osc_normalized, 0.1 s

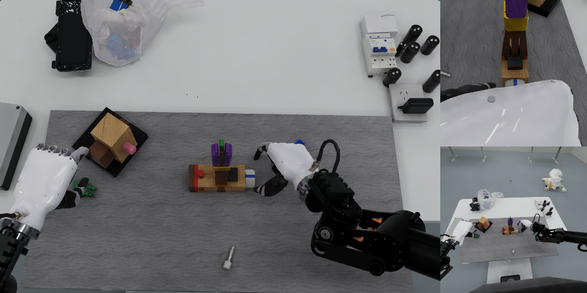R 432 -66 97, 1 76 -65, 100 0 1, 59, tips -57 103 188, -61 181 203, -63 120 151, -83 124 141, -103 129 132. L 400 254 197, 40 -49 -77, 82 -18 54, 34, tips 36 111 188, 38 181 198, 43 127 147, 64 131 139, 85 135 132. Camera 150 3 977, 36 1 -93, 2 -100 0

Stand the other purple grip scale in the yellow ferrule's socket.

[0.006, 0.020, -0.001, -0.004, -0.006, 0.003, -0.40, 0.000, 0.000, 0.000, 0.000, 0.000, 0.000, 0.000, 0.000, 0.000, 0.000, 0.000, 0.000, 0.000, 0.000, 0.000, 0.000, 0.000, 0.000, 0.000, 0.000, 0.000, 0.17, 0.000, 0.000, 0.000, 0.000, 0.000, 0.000, 0.000, 0.000, 0.000, 0.000, 0.000, 0.000, 0.000, 0.000, 0.000]
